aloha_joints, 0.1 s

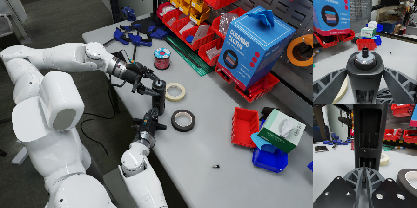R joints -41 -43 -9 -127 47 -5 -43, 384 106 56, 71 69 -14, 69 -72 0, 1. L joints 141 -18 -137 -136 -73 23 -17, 411 127 168, 65 -67 -35, -71 -70 0, 58. Camera 117 -376 830, 30 52 -80, 87 -49 0
[2.453, -0.314, -2.399, -2.370, -1.274, 0.404, -0.301, 0.78, -0.713, -0.755, -0.158, -2.223, 0.823, -0.095, -0.744, 0.02]

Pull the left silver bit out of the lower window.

[2.453, -0.314, -2.399, -2.370, -1.274, 0.404, -0.301, 0.62, -0.713, -0.754, -0.158, -2.223, 0.823, -0.096, -0.744, 0.00]
